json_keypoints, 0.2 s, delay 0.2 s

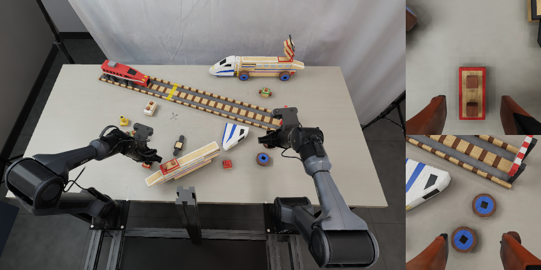R 228 -276 171, 50 5 -87, 11 -99 0, 51. L 202 190 59, 24 -10 -96, -34 -94 1, 50. Camera -192 -49 903, 50 3 -86, 3 -100 -2
{"right": {"points": [167.9, -282.5, 275.1, 223.7, -240.8, 171.2, 231.7, -311.2, 171.4]}, "left": {"points": [172.4, 202.2, 174.5, 189.6, 157.3, 59.1, 213.8, 223.4, 58.4]}}

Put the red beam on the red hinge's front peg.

{"right": {"points": [167.9, -282.4, 275.2, 223.7, -240.6, 171.3, 231.7, -311.3, 171.5]}, "left": {"points": [175.7, 202.3, 167.5, 192.4, 156.7, 52.0, 217.2, 224.4, 51.3]}}
